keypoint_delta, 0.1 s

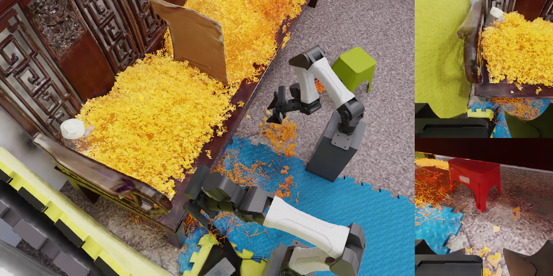R 305 1473 991, -86 49 14, 15 -1 99, 74. L -23 1022 366, -67 66 33, 44 0 90, 73. Camera 1592, 0 86 50, 100 0 0

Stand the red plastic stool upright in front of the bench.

R506510498500498492495500493 L500500500
